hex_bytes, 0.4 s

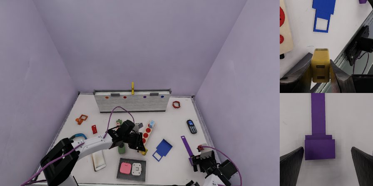R 394 818 218, -3 62 78, 96 -19 18, 79. L 39 779 265, 77 64 4, 61 -71 -36, 26. Camera 880, 2 72 69, 100 -3 0

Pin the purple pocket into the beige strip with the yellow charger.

7E77F28118157F780D155800800800800800800FFF
